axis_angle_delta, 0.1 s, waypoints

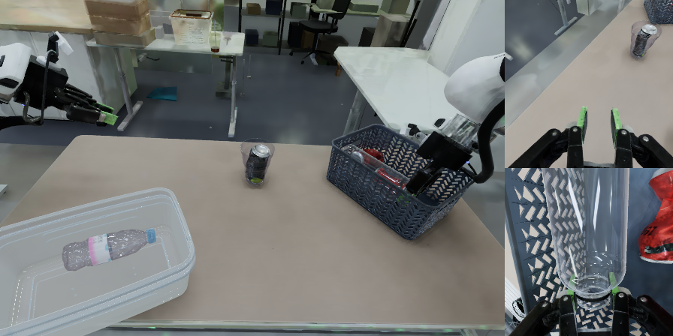R 412 -387 74, -13 40 -91, 57 -72 -40, 41. L 502 336 220, 42 -68 -60, -85 -52 0, 34. Camera -88 35 552, 78 -5 -62, -2 -100 6

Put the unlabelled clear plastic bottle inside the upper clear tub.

right position: 1.0 -0.9 10.6; rotation: -0.49 0.86 0.11 0.5; gripper: 4.0
left position: 0.0 0.0 0.0; rotation: 0.83 0.48 0.27 0.6; gripper: 3.4
